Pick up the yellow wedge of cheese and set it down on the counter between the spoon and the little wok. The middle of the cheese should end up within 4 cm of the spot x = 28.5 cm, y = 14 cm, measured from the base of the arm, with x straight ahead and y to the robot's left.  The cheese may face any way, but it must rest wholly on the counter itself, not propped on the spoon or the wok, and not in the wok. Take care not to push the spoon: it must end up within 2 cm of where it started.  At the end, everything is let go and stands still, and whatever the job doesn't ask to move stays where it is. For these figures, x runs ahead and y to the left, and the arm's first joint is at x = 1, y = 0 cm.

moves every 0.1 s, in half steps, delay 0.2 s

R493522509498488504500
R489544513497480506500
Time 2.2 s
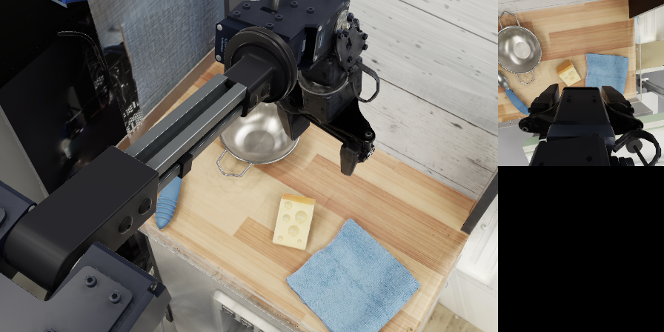C557 R518619330513599501428509568056

R484582522493460513500
R479614525486442518500
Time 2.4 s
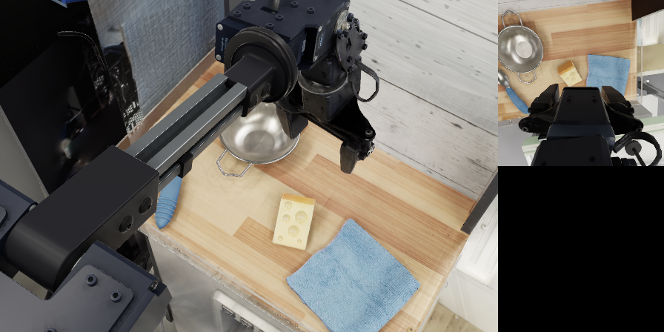C557 R518621332512599504423507563056

R482616514484446518500
R487606506484452516500
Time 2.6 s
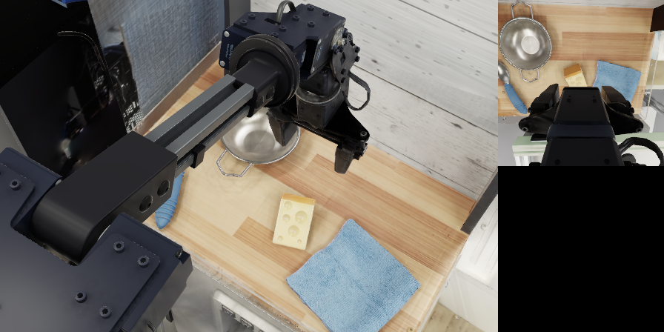C557 R516631336506600503411504545056

R494574497489472509500
R495552494493488505500
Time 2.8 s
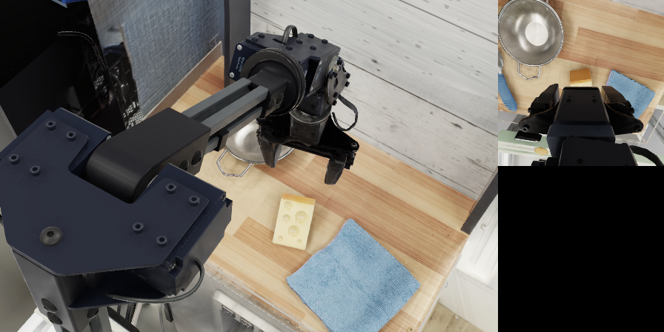C557 R515642338501600498404501528056

R497524494496496500500
R499510492
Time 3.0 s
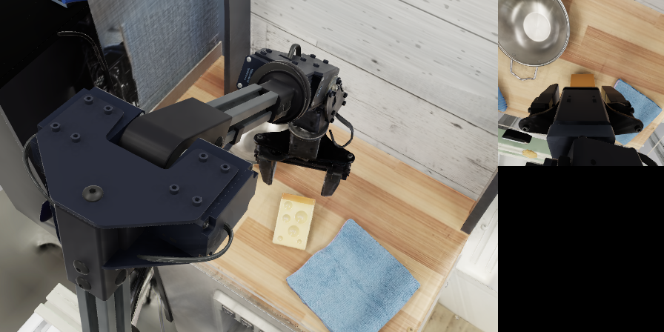C557 R514647338499600496403500523056

R499502494
R500502496
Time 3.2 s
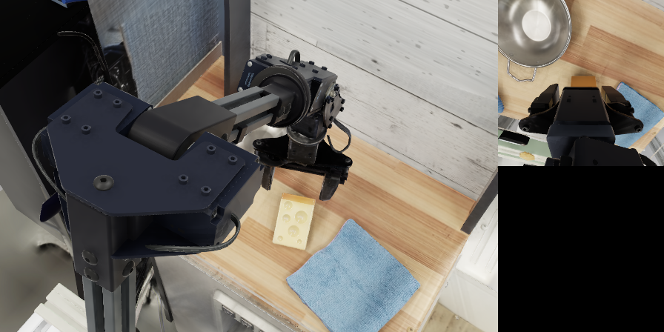C557 R514648338499600496403500523056

R501502494
R502502496
R500502496
hold
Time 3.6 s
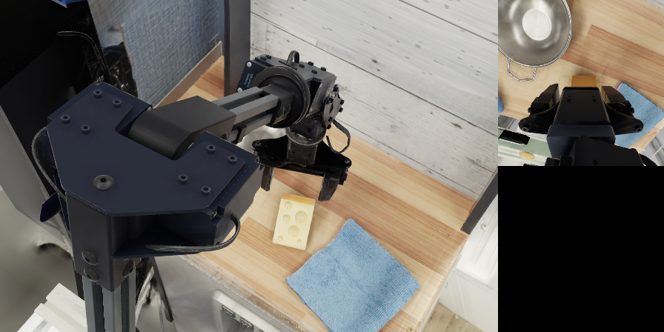C557 R514648337499600495403500523056

hold
hold
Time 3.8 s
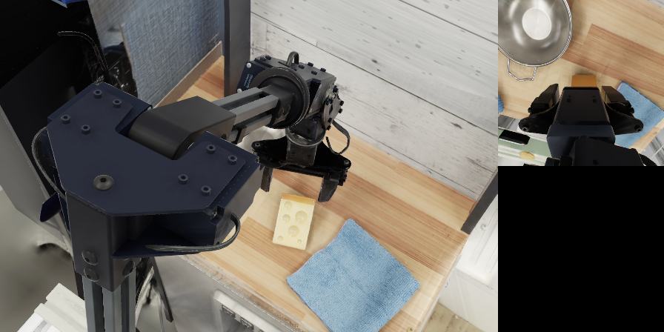C557 R513648337499600495403500523056

hold
R506512495
R511524491
R509536491
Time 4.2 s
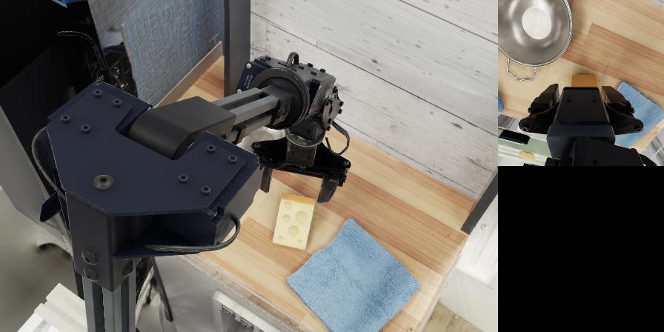C557 R514649337499600496403500523056

R505542491
R505536489
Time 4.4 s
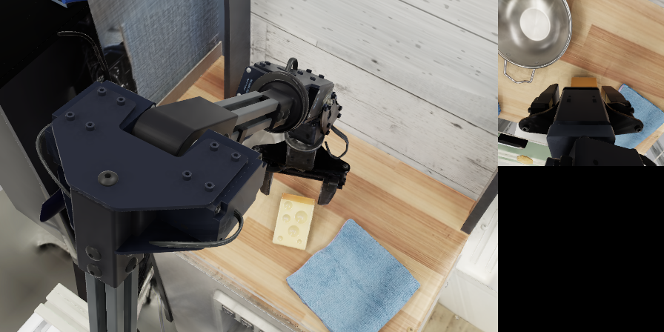C557 R514652337500600496402501522056

R505524491
R505514493
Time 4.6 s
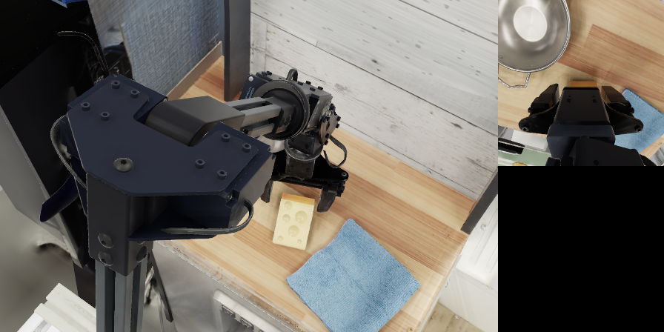C557 R514655337500600496402501522056

R505508493
R504504496500502502460
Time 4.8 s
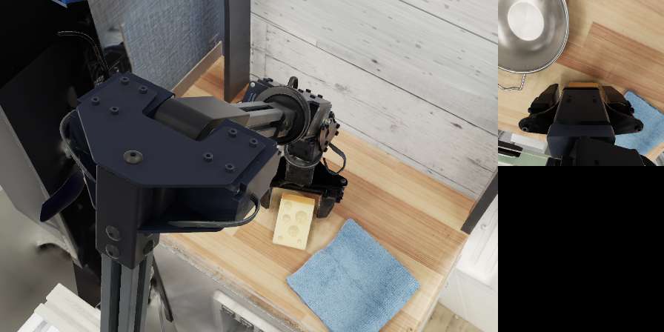C557 R514657337500600496402501522056

R506502495500502500460
R506502495498502500460
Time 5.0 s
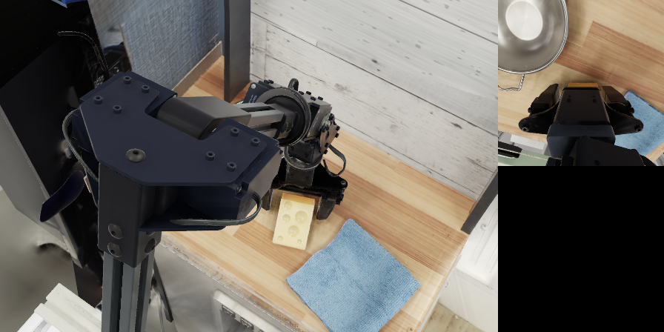C557 R514657336500600496402501521043

R504504496498502502465
R504502496498502502466
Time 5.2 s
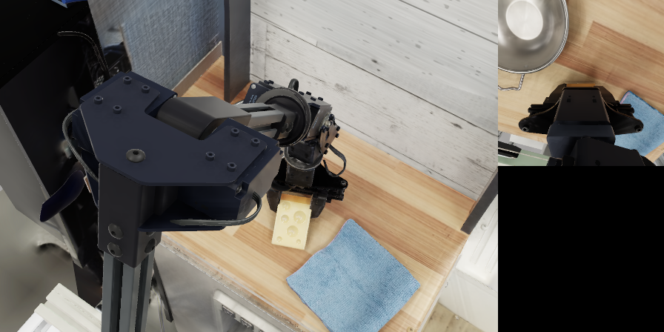C557 R514657336500600496402501521036

R504502496498502500466
R504502498
